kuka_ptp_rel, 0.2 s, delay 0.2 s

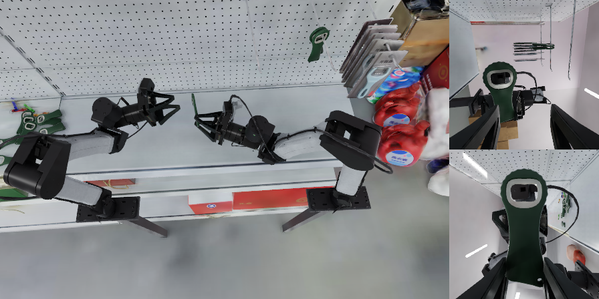R joints 64 105 47 65 -6 93, 210 62 222, 35 93 11, 0 12 -99, 36. L joints -23 85 28 71 57 -102, 260 139 248, 17 -98 13, -2 13 99, 52. Camera -187 -3 928, 39 -1 -92, -4 -100 -1

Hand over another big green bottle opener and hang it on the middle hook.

R: PTP_REL {A1 0.14, A2 -3.23, A3 -2.91, A4 -0.37, A5 2.26, A6 -4.26}
R: GRIP(0.0)
L: PTP_REL {A1 4.64, A2 -2.04, A3 1.20, A4 -9.42, A5 0.68, A6 3.98}
L: GRIP(52.7)
